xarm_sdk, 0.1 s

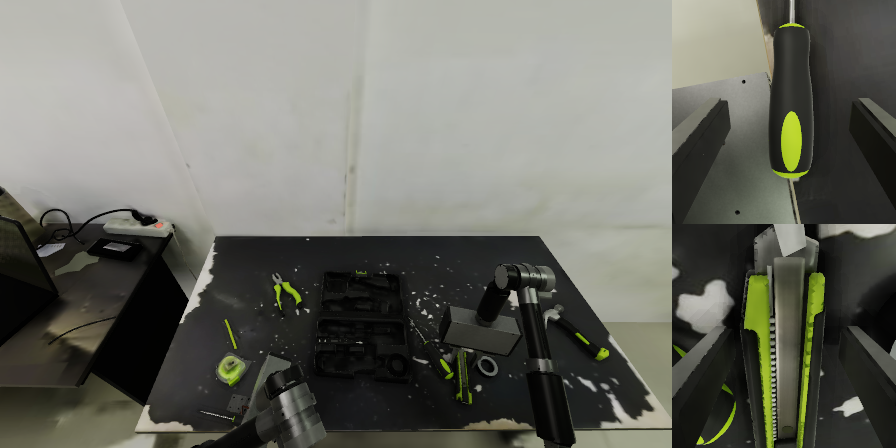R 440 -328 19, -16 4 -99, -22 -98 0, 42. L 302 166 76, 6 34 -94, 98 -19 0, 47. Base. Camera 143 -1 774, 73 -1 -69, 0 -100 1
right.set_servo_cartesian([439.7, -328.1, 19.3, 180.0, 9.4, -12.7])
right.set_gripper_position(431)
left.set_servo_cartesian([302.2, 165.7, 76.0, -179.8, -20.4, 79.2])
left.set_gripper_position(490)
base.move(0.0, 0.0, 0.0)

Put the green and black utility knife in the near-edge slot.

right.set_servo_cartesian([438.8, -328.0, 16.8, 180.1, 9.1, -12.6])
right.set_gripper_position(135)
left.set_servo_cartesian([302.2, 166.0, 76.0, -179.9, -20.4, 79.2])
left.set_gripper_position(492)
base.move(-0.1, 0.0, 0.0)
